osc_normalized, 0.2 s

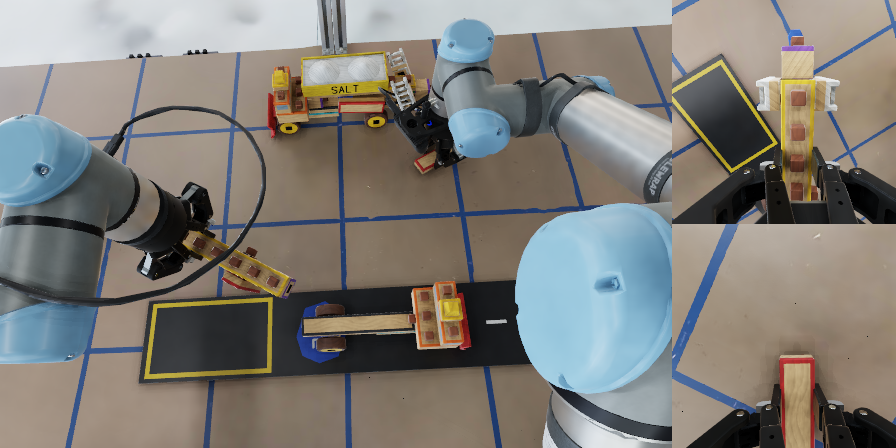R 680 -203 17, -1 0 -100, 88 48 -1, 31. L 430 201 220, 14 -9 -99, 86 -49 16, 32. Camera 197 -27 807, 40 4 -92, -3 -100 -6

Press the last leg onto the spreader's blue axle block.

[0.002, -0.001, 0.051, 0.000, 0.000, 0.000, 1.00, 0.000, 0.000, 0.000, 0.000, 0.000, 0.000, 0.99]
